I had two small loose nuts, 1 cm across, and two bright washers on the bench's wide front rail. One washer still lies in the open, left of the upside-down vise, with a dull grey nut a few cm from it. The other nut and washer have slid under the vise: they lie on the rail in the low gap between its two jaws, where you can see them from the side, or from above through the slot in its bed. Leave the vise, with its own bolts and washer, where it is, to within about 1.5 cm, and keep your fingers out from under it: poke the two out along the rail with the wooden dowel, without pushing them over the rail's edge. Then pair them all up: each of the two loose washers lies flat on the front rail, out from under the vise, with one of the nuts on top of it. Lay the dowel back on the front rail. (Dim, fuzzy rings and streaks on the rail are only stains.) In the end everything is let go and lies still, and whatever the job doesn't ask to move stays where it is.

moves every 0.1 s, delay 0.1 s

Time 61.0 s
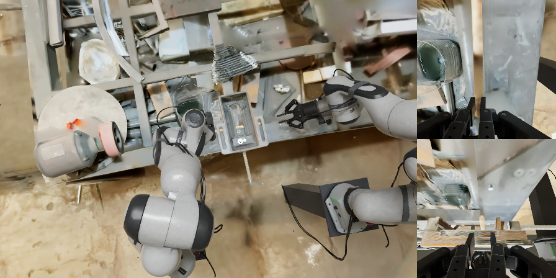C583 R579823311421559484520500402027e651684261 L475837294490599495517497402011e475682221

L457497496503502500490
L464498496503502500490
L460497493503501500490
L458497490503500501490
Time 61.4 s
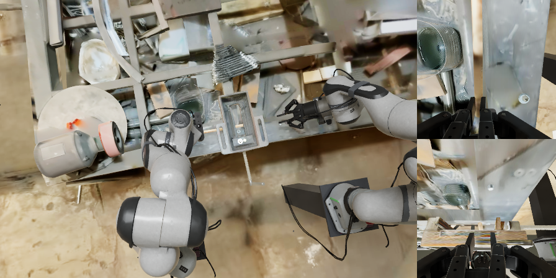C583 R579823311421559484520500402027e651684261 L464837293490599495517497402011e471682222

L464497490503500501490
L462497487503500501490
L461496485503500500490
L467496487503500500490
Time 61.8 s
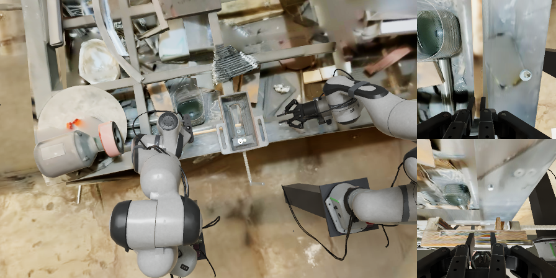C583 R579823311421559484520500402027e651684261 L453837290490599495519497402011e467681221

L465496484503500501490
L465496482503499501490
L475496485503500501490
L476496484503500501490
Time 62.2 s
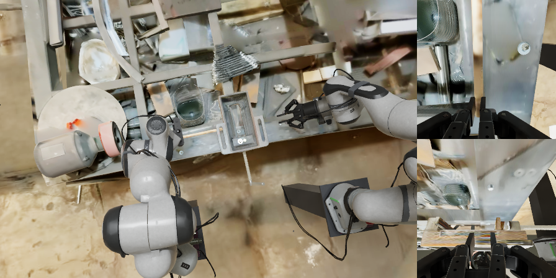C583 R579823311421559484520500402027e651684261 L443837286490599494521497402011e464680220

L479496485504500501490
L479496485504500501490
L485496489503500500490
L488496490503500500490
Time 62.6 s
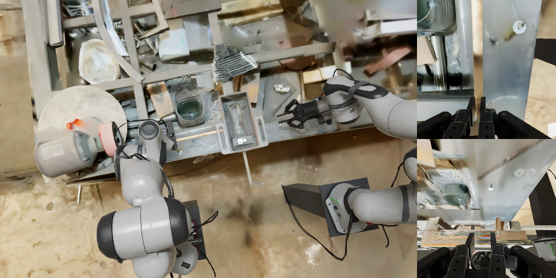C583 R579823311421559484520500402027e651684261 L436837282489599494522497403011e461679218

L490496492503500500490
L489497492503500501490
L489497492503500501490
L490497493503500501490
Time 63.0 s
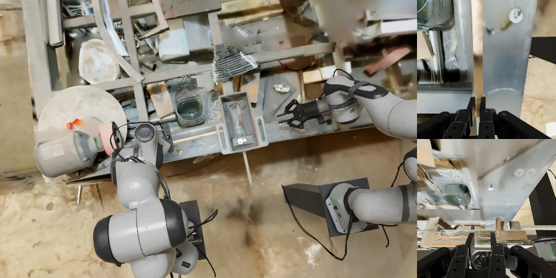C583 R579823311421559484520500402027e651684261 L433837279489599494523497403011e459679217

L491497494503500500490
L492497494504499500490
L493497495504500500490
L495497496503501500490
